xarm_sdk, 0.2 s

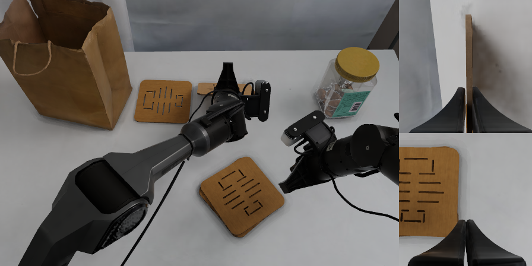R 310 -180 110, 29 28 -91, 58 -81 -6, 0. L 520 -48 86, 78 -3 -62, -62 2 -78, 4. Camera 5 0 721, 54 2 -84, 2 -100 -1
right.set_servo_cartesian([310.5, -179.9, 109.5, -176.2, -23.5, 33.8])
right.set_gripper_position(0)
left.set_servo_cartesian([520.2, -47.9, 85.5, -128.6, -0.1, -92.1])
left.set_gripper_position(34)

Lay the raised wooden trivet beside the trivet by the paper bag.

right.set_servo_cartesian([310.6, -179.9, 109.6, -176.2, -23.5, 33.8])
left.set_servo_cartesian([526.4, -44.2, 77.6, -128.8, 0.5, -91.1])
left.set_gripper_position(0)
